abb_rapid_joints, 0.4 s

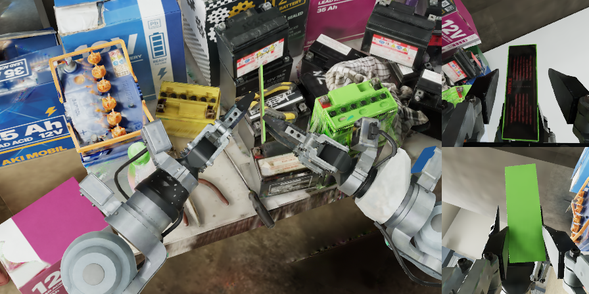R joints -149 -29 90 107 159 10 -41, 575 -66 320, 63 74 25, 39 -2 -92, 34. L joints 30 -60 0 -103 -119 20 -9, 604 -37 337, 60 -78 16, -38 -10 92, 49. Camera 116 100 1108, 48 -10 -87, -21 -98 0
T_ROB_R: MoveAbsJ [-148.9,-29.4,90.1,106.5,158.7,9.8,-41.1], vmax, fine, tool0;
T_ROB_R: g_MoveTo 34.0;
T_ROB_L: MoveAbsJ [29.7,-59.5,-0.4,-103.3,-119.2,20.2,-9.3], vmax, fine, tool0;
T_ROB_L: g_MoveTo 49.3;

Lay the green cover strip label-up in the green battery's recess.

T_ROB_R: MoveAbsJ [-156.6,-29.0,95.5,108.6,162.4,13.9,-44.8], vmax, fine, tool0;
T_ROB_R: g_MoveTo 0.0;
T_ROB_L: MoveAbsJ [28.8,-61.3,0.2,-101.8,-119.6,20.1,-9.1], vmax, fine, tool0;
T_ROB_L: g_MoveTo 49.0;
